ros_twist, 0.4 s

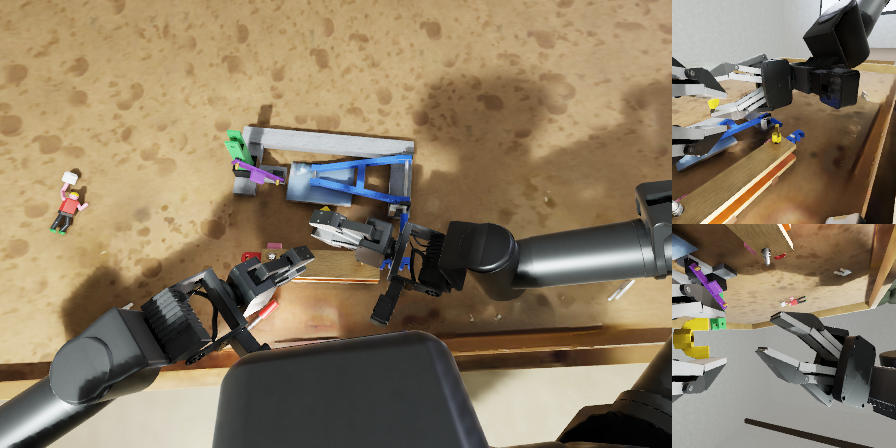R 355 2 199, 45 90 -2, 9 -2 100, 43. L 294 41 207, 44 -75 -49, -26 42 -87, 31. Camera 146 -2 848, 30 -4 -95, -11 -99 0

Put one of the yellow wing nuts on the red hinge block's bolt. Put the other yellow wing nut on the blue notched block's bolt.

right_twist: {linear: {x: -0.006, y: 0.034, z: 0.006}, angular: {x: -0.03, y: -0.25, z: -0.09}}
right_gripper: {position: 0.029}
left_twist: {linear: {x: 0.009, y: 0.048, z: -0.007}, angular: {x: -0.77, y: 0.63, z: 0.45}}
left_gripper: {position: 0.031}
